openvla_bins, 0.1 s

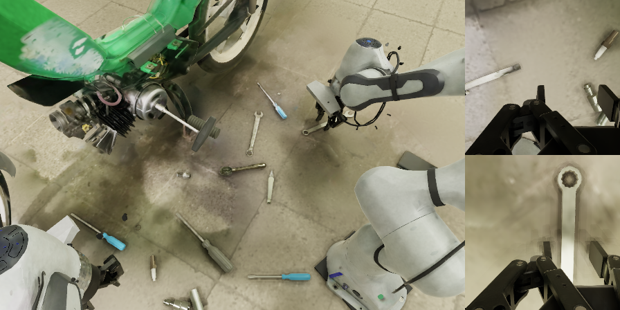R 332 -117 1124, -13 58 81, -44 -76 47, 45. L -276 294 652, 0 53 85, 70 -61 38, 59. Camera 904, 0 -53 -85

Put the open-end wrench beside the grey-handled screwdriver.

128 128 128 128 128 128 128 128 128 128 128 128 128 170
